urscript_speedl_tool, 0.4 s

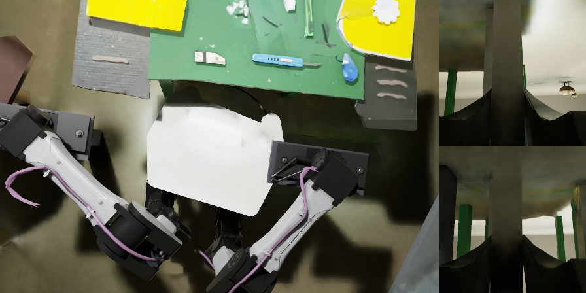R 150 1227 -143, 6 85 52, -99 -1 12, 30. L -58 1155 -72, 3 90 44, -99 -2 12, 30. Camera 1374, 9 100 0, 100 -9 0

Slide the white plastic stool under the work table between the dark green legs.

speedl(in_tool([-0.051, -0.014, 0.029, 0.01, -0.03, 0.06]), a=5) # right
rq_move(255) # right
speedl(in_tool([-0.059, -0.015, 0.029, 0.02, 0.00, 0.05]), a=5) # left
rq_move(255) # left
